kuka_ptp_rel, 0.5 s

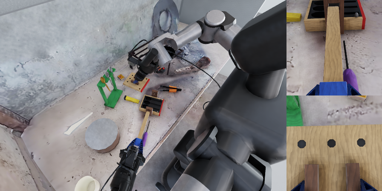R joints -105 -40 91 -88 -76 59 -24, 515 -5 129, 48 12 -87, 25 -97 0, 52. L joints -11 97 -69 -100 23 -57 71, 246 265 71, 39 -86 -32, -91 -41 0, 26. Camera 106 382 750, 38 -43 -82, -74 -67 0

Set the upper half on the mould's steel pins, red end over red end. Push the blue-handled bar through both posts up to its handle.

R: PTP_REL {A1 -3.76, A2 -2.55, A3 1.50, A4 -25.97, A5 8.66, A6 4.66, A7 19.39}
R: GRIP(10.3)
L: GRIP(0.5)
